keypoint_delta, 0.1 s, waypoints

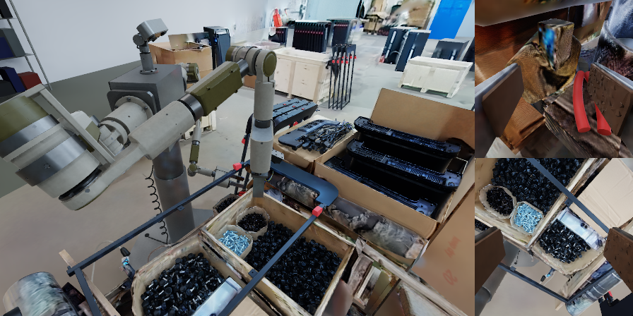R 57 401 475, 0 100 -1, -10 -1 -99, 84. L 25 897 1053, 94 33 -4, -3 -3 -100, 56. Camera 1002, 0 56 83, 100 0 0

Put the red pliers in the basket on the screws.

R500500500500500500500500500 L485518498495484484509483474
